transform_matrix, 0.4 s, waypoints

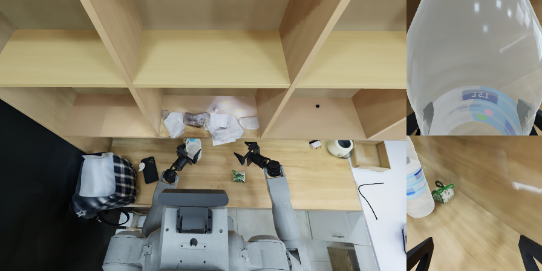R 496 -218 211, 64 68 -35, 72 -69 -3, 89. L 510 53 192, 83 -55 -6, -55 -83 0, 83. Camera 76 -32 1280, 42 3 -91, 3 -100 -1
right matrix: 0.261 0.723 0.640 0.496 0.236 -0.690 0.684 -0.218 0.936 -0.027 -0.351 0.211; gripper: 0.089
left matrix: 0.046 -0.551 0.834 0.510 -0.036 -0.835 -0.549 0.053 0.998 -0.004 -0.058 0.192; gripper: 0.083

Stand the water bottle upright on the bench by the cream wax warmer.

right matrix: 0.140 0.916 0.377 0.529 0.316 -0.402 0.859 -0.215 0.938 -0.001 -0.346 0.260
left matrix: 0.013 -0.621 0.783 0.545 -0.011 -0.784 -0.621 -0.045 1.000 0.000 -0.017 0.204; gripper: 0.050
